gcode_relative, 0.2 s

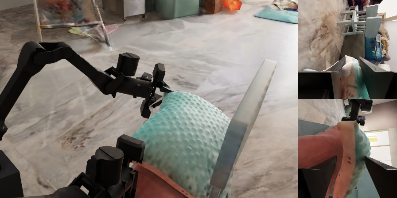R 250 -159 146, 85 49 -18, 23 -3 97, 57. L 595 105 108, 81 -51 -29, 21 -21 96, 24. Camera -260 -861 791, 54 69 -47, 79 -61 0

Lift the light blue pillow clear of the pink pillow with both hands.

T1 G91 G1 X3.5 Y3.5 Z3.8 A-0.1 B-1.2 C0.5 S66.9
T2 G91 G1 X2.5 Y2.7 Z-5.1 A-0.7 B0.8 C0.4 S20.3
